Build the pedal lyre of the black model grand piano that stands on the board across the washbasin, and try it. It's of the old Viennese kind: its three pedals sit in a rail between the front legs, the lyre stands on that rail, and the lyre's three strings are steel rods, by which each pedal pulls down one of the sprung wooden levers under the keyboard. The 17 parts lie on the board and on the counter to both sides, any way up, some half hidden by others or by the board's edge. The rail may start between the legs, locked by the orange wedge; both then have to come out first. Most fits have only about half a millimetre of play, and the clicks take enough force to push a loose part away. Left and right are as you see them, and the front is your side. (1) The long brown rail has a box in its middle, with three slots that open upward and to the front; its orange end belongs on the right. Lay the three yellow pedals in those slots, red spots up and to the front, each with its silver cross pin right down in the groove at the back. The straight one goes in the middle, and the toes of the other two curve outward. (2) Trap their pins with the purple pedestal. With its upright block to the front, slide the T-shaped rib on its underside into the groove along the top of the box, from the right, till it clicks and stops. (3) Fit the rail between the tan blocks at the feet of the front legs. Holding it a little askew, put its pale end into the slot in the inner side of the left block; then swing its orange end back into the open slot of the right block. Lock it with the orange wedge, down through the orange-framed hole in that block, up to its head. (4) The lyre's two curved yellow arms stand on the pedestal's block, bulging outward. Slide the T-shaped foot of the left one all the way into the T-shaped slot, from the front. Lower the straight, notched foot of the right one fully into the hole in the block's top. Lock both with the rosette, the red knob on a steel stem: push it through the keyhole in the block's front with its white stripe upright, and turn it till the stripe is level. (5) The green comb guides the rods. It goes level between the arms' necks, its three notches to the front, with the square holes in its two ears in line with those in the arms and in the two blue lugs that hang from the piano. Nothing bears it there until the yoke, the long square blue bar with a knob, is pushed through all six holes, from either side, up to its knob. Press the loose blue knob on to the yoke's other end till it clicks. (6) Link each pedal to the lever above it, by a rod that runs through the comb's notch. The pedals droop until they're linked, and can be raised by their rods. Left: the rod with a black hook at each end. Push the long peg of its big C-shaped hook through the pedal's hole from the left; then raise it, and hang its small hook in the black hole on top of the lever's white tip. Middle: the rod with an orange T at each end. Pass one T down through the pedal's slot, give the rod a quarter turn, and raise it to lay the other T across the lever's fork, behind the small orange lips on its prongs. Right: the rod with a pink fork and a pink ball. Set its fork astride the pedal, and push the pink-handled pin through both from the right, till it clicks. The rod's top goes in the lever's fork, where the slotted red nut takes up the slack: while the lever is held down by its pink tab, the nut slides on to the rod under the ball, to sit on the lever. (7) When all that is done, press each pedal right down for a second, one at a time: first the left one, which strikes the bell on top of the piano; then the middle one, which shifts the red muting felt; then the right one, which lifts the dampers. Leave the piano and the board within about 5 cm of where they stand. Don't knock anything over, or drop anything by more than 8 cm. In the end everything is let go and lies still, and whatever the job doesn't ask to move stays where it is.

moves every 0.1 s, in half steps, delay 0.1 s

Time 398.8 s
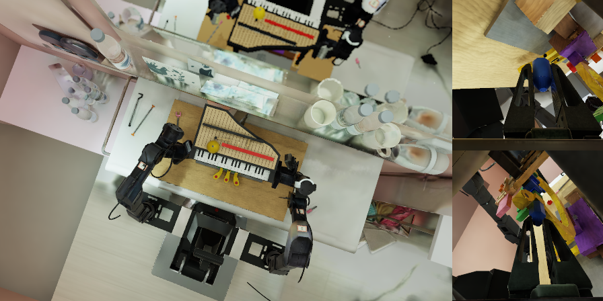C588 R526765244404500529520570569008 L470784256563577491572446545015

R494500499 L510488503522528483490
R494500499 L512488501522528483490
R494502499 L510488503522526483490
R494502499 L510490503522526481490
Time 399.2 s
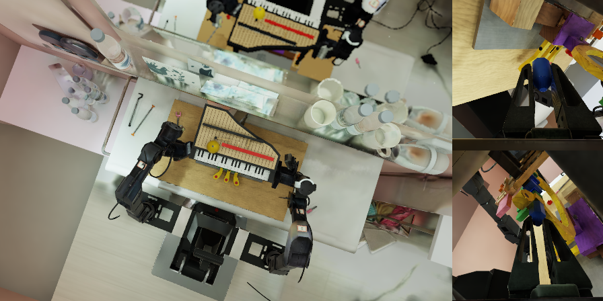C588 R526765244404500529520570569008 L472782257570571489571433520015

R494502499 L508488503524526481490
R494500499 L508488503524524483490
R494500499 L508488503526524483490
R494502499 L508488501526524481490
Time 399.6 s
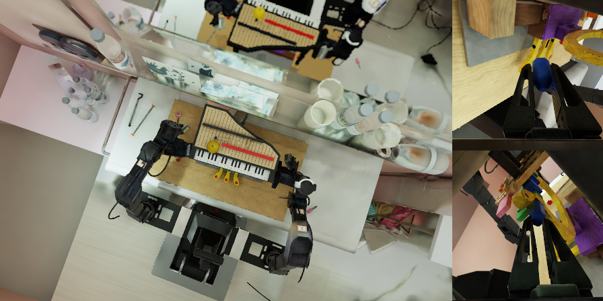C588 R526765244404500529520570569008 L474780257576564486564423495015

R494502499 L506486501526522481490
R494502499 L506486501526522483490
R494502499 L506484501528522483490
R494500499 L506486501528522481490
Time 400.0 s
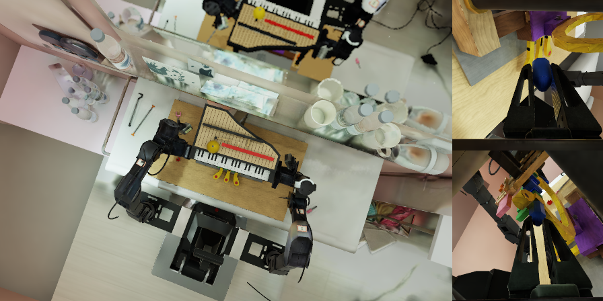C588 R526765244404500529520570569008 L475778258581556484549419467015

R494500499 L504486502528520481490
R494502499 L504486500528520481490
R494502499 L504484500530520480490
R494502499 L502484500528520483490
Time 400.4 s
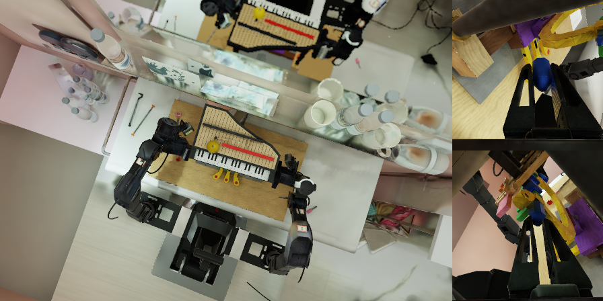C588 R526765244404500529520570569008 L476776258586548481531422445015

R494502499 L502484500528518483490
R494500499 L502484502528518481490
R494500499 L502486502530518480490
R494502499 L502488502530516480490
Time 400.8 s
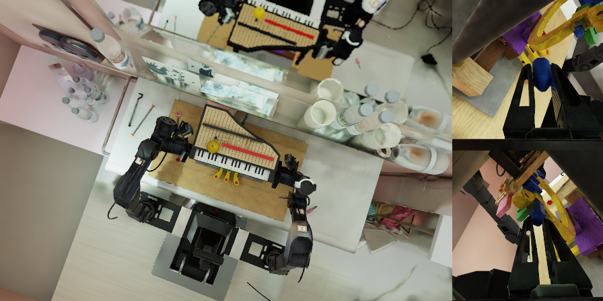C588 R526765244404500529520570569008 L476774258589542479515431429015

R494502499 L502488500530516480490
R494502499 L500488500530516480490
R494500499 L500486500532514480490
R494500499 L500486500532514480490
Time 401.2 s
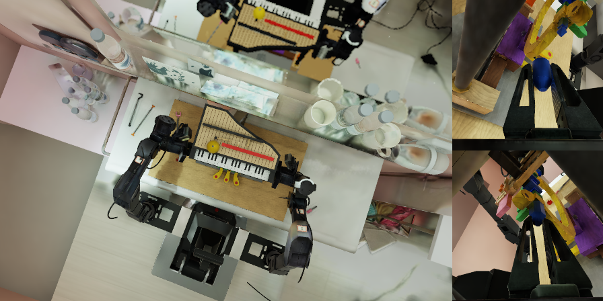C588 R526765244404500529520570569008 L477772259591533477496450414015

R494502499 L498484498532514480490
R494502499 L498484498530512480490
R494502499 L498486498530512480490
R494500499 L498484498532512478490
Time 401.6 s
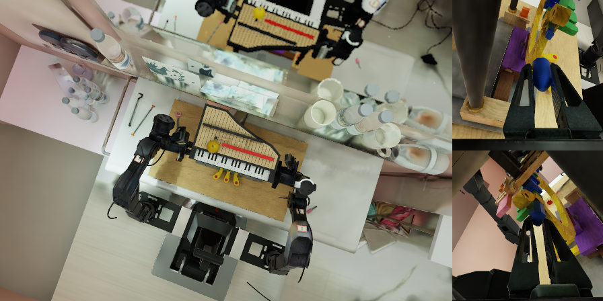C588 R526765244404500529520570569008 L477770259593527474483468407015

R494500499 L498484498532512478490
R494502499 L496486498532510480490
R494502499 L505490495522508485490
R494502499 L511492493513504490490
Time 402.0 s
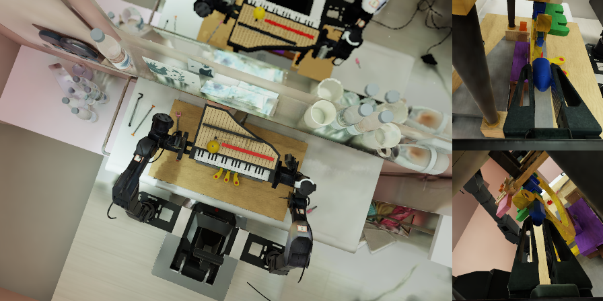C588 R526765244404500529520570569008 L476768260594519472473491404015

R494500499 L515492488509504493490
R494500499 L513492486507504495490
R494502499 L513496488506504497490
R494502499 L515496490
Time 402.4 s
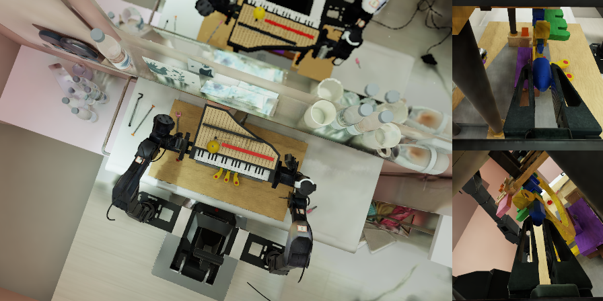C588 R526765244404500529520570569008 L479768259594517472472498404015

R494502499 L515498490
R494502499 L509496491
R494500499 L505496493
R494500499 L503496494
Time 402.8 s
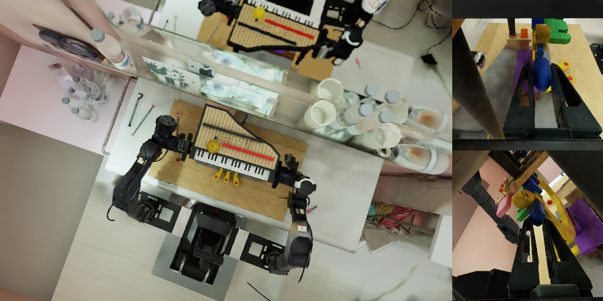C588 R526765244404500529520570569008 L480768259594517471471498404015

R494502499 L501496494
R494502499 L501496494
R494502499 L501494494
R494502499 L501494494
R494500499 L502496496
R494500499 L502496496
R494502499 L501496494
R494502499 L501496494
R494502499 L502496496
R494502499 L502496496
R494500499 L501496494
R494500499 L501496494
R494502499 L502496496
R494502499 L502496496
R494502499 L502496496
R494502499 L502496496
R494500499 L501496494
R494500499 L501496494
R494502499 L502496496
R494502499 L502496496
R494502499 L502496496
R494502499 L501496494
R494500499 L501496494510500497490
R494500499 L502496496517500494490
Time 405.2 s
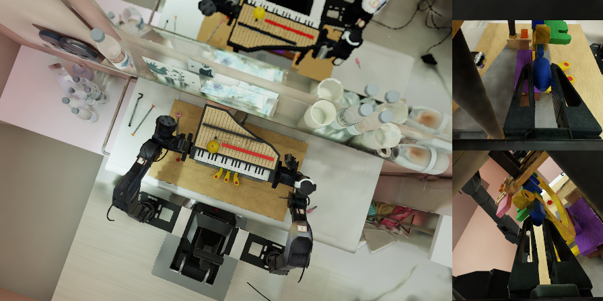C588 R526765244404500529520570569008 L481768259594518472472499404015

R494502499 L501496494523502493490
R494502499 L501498494525502493490
R494502499 L501498494525502491490
R494500499 L501496492527502491490
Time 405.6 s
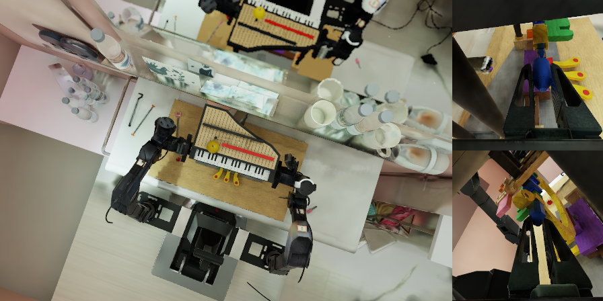C588 R526765244404500529520570569008 L481768259595518475472514405015

R494500499 L501496492527502491490
R494502499 L501496492527502491490
R494502499 L501498494527500491490
R494502499 L501498494527500491490
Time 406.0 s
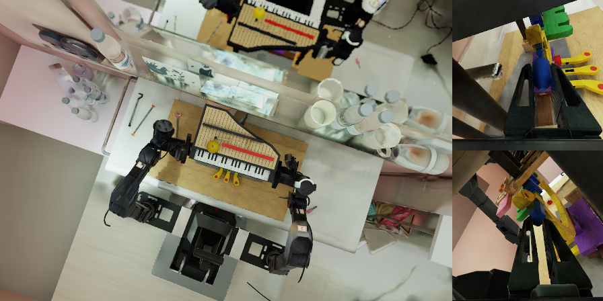C588 R526765244404500529520570569008 L481768259596516478473532409015

R494502499 L501496492529502491490
R494500499 L503496492527502491490
R494500499 L503496494527502491490
R494502499 L501498494527502491490
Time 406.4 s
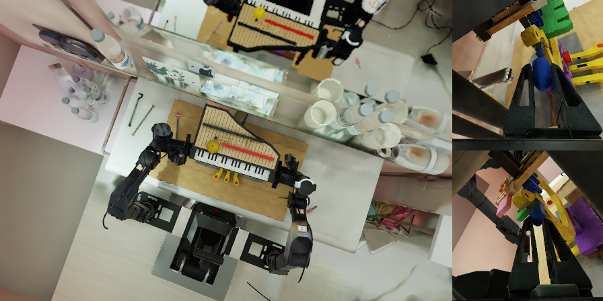C588 R526765244404500529520570569008 L481768259597515481476550417015

R494502499 L501498494527502491490
R494502499 L501496492527500491490
R494500499 L501496492523500493490
R494502499 L501498492521502493490
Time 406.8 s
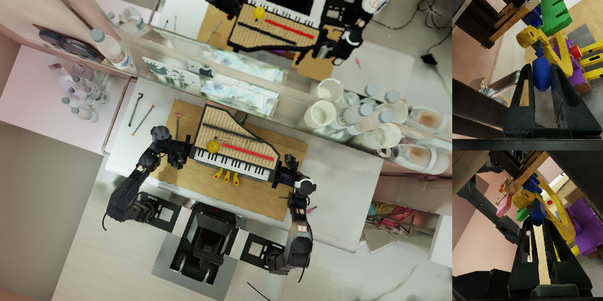C588 R526765244404500529520570569008 L481768260598513483479565427015

R494502499 L501498494514502496490
R494502499 L501498494
R494500499 L501496494
R494500499 L501496494
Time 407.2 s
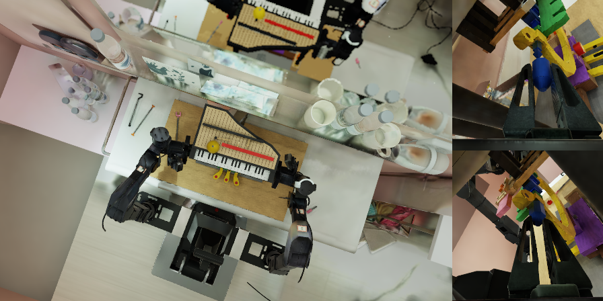C588 R526765244404500529520570569008 L481768259598512484480570432015

R494502499 L501496494
R494502499 L502496496
R494502499 L502496496
R494500499 L502498496
R494502499 L502498496
R494502499 L502498496
R494502499 L502496496
R494500499 L502496496
R494500499 L502496496
R494502499 L500498496
R494502499 L500498496
R494502499
R494500499
R494500499
R494502499 L502496500
R494502499 L502496502
R494502499 L500496502
R494500499 L500494504
R494502499 L500496504
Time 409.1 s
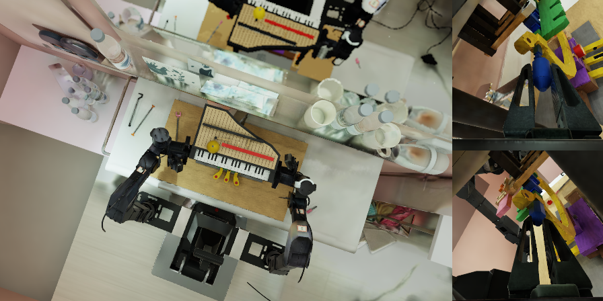C588 R526765244404500529520570569009 L481767259598512484480571432015

R494502499
R494502499
R494500499
R494502499
R494502499
R494502499
R494500499
R494500499 L502502502
R494502499 L504504504
R494502499 L508504501
R494502499 L510504501
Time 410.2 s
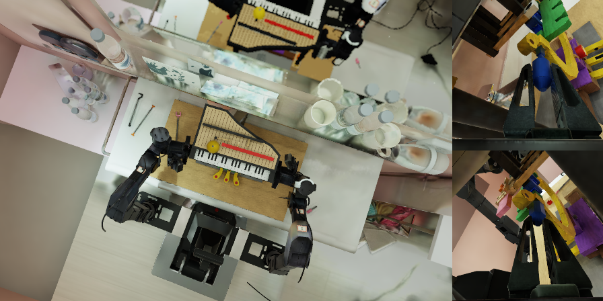C588 R526765244404500529520570569009 L482766259598512484480571433015

R494500499 L514502496
R494502499 L514502496
R494502499 L516502496
R494502499 L517502494
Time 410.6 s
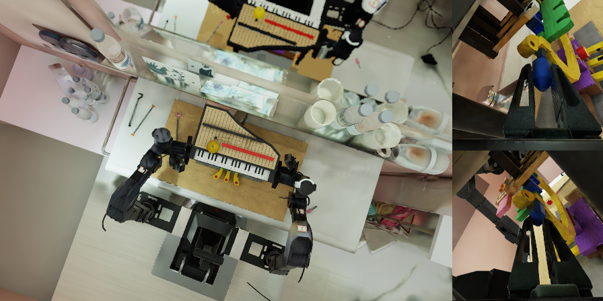C588 R526765244404500528520570569009 L483767259598512484480571432015

R494500499 L517498494
R494500501 L500500500500500500490
R494502501
R494500501
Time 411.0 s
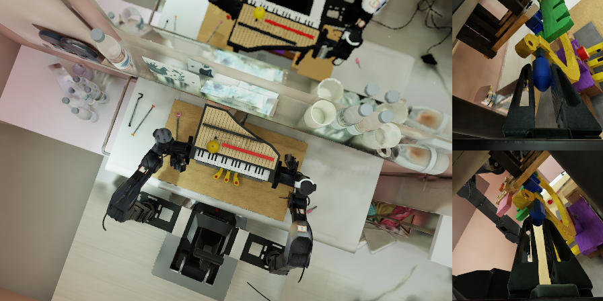C588 R526765244404500528520570569009 L484767259598512484480570432015

R494500501
R494500501 L502500500
R494500501 L504500496
R492500501 L507498493511500495490
R490500501 L509498493521498491490
R490500501 L511500491515500494490
R490500501 L513500488508502499490
R490500501 L513500488492504503490
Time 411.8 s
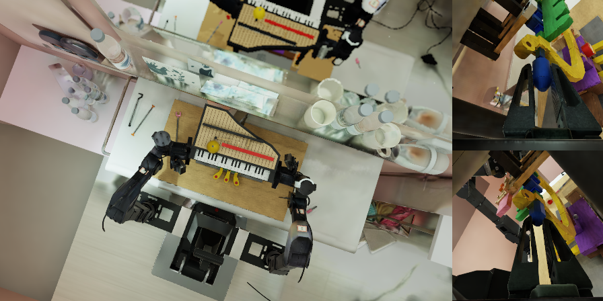C588 R526765244404500528520570569009 L484767259599510487484577438015

R492500501 L515500488477504509490
R492500501 L515500490473504509490
R492500501 L515500490473504507490
R492500499 L515500492484504504490
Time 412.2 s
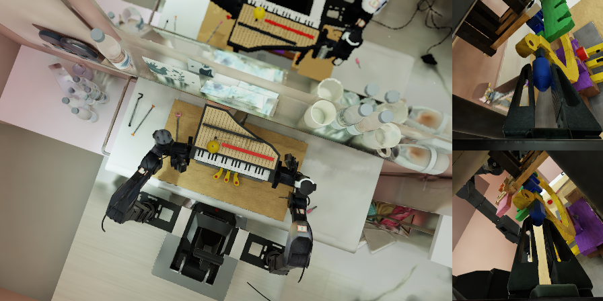C588 R526766244404500528520570568009 L484767259598514486481566428015

R494500499 L515500492496504500490
R494500499 L515500490509504495490
R494500501 L515500490523506491490
R494498501 L513502490518504496490
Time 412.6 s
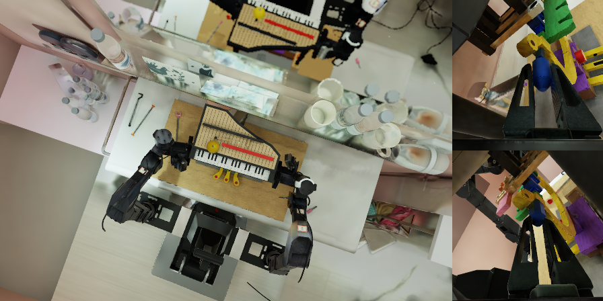C588 R527766244404500528520570568009 L484767259598513486481566428015

R494500501 L513502490506504499490
R494500501 L513502490
R494500501 L513502490
R494500501 L513500490
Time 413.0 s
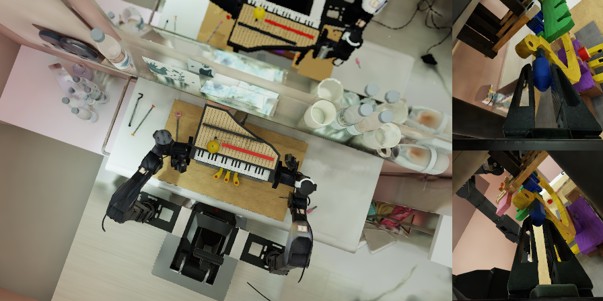C588 R527766244404500528520570568009 L484767259598512486481570431015

R494500501 L513502490
R494500501 L513502490
R494500501 L513502490
R494500501 L513502490
R494500501 L513502490
R494500501 L513500490
R494500501 L513502490
R494500501 L505500491
R494500501 L499500492
R492500501 L495498493
